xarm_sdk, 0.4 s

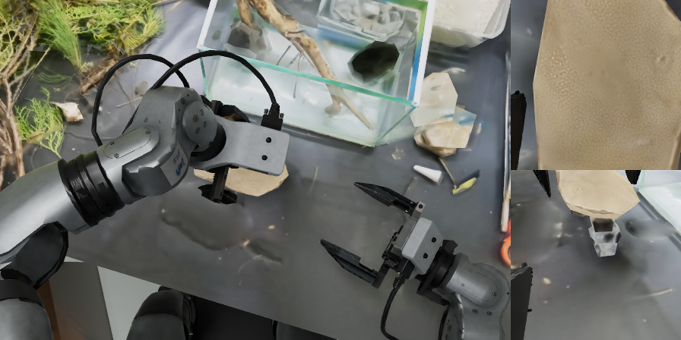R 209 -141 72, 51 84 -19, 85 -52 0, 79. L 275 -11 59, -10 -41 -91, -98 22 1, 79. Camera 149 7 713, 18 -6 -98, 0 -100 6
right.set_servo_cartesian([209.1, -141.3, 72.4, -179.0, -79.2, 57.6])
right.set_gripper_position(839)
left.set_servo_cartesian([274.6, -10.6, 58.9, 179.5, -24.8, -102.6])
left.set_gripper_position(847)

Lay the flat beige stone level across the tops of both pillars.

right.set_servo_cartesian([209.2, -141.1, 72.7, -179.0, -79.2, 57.6])
right.set_gripper_position(847)
left.set_servo_cartesian([278.1, 2.9, 78.6, 179.3, -24.8, -102.4])
left.set_gripper_position(850)
